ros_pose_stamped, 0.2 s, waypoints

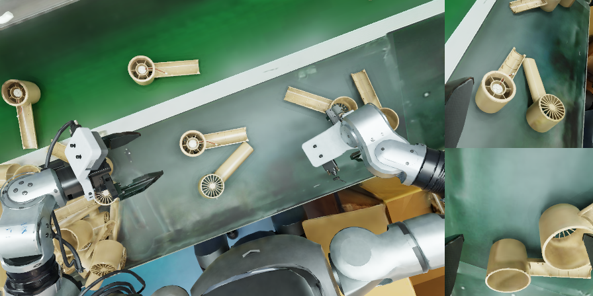R 161 -254 97, -11 -18 -98, 98 14 -14, 79. L 250 114 208, 4 -88 -48, -88 -26 40, 80. Camera 222 -10 699, -1 0 -100, -33 -94 0
right_pose: {position: {x: 0.1608, y: -0.2540, z: 0.0970}, orientation: {x: 0.646, y: 0.756, z: -0.106, w: 0.017}}
right_gripper: {position: 0.0793}
left_pose: {position: {x: 0.2500, y: 0.1140, z: 0.2078}, orientation: {x: 0.743, y: -0.434, z: 0.276, w: 0.428}}
left_gripper: {position: 0.0795}

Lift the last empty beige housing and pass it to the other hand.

right_pose: {position: {x: 0.1602, y: -0.2182, z: 0.0942}, orientation: {x: 0.634, y: 0.769, z: -0.071, w: -0.028}}
right_gripper: {position: 0.0801}
left_pose: {position: {x: 0.2500, y: 0.1140, z: 0.2078}, orientation: {x: 0.743, y: -0.434, z: 0.275, w: 0.429}}
left_gripper: {position: 0.0801}
